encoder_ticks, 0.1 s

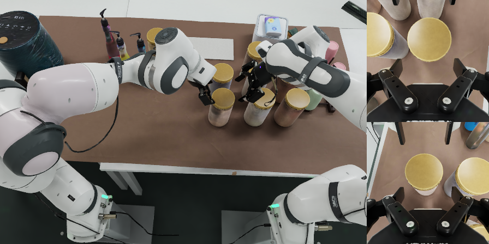R joints 25 -24 -7 -146 37 126 -96, 378 -163 200, -5 55 -84, 100 9 0, 88. L joints -39 -6 -13 -129 -27 142 55, 363 -63 201, 4 -44 -89, -100 -9 0, 87. Camera -196 18 1077, 44 2 -90, 5 -100 0
2337,1776,1965,389,2466,3478,953,88,1602,1975,1896,579,1736,3669,2670,87

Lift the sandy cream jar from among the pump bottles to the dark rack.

2335,1763,1968,377,2465,3480,955,88,1602,1989,1896,590,1738,3669,2670,88
